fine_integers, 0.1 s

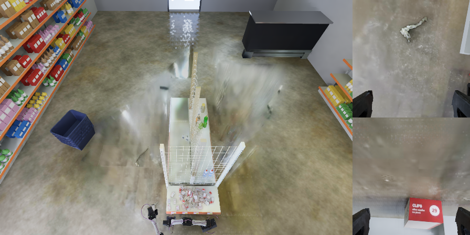R 260 130 31, 48 -22 -85, 34 94 -5, 74. L 367 340 302, 40 -7 -91, -18 -98 0, 68. Camera -90 180 2831, 57 -20 -79, -33 -94 0
25980,12979,3056,4348,25623,-1980,7400,36732,33983,30158,30244,-2754,6459,6827

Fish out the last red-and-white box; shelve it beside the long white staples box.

26595,13745,3831,4379,25208,-1556,7446,36732,33982,30164,30251,-2754,6438,6958
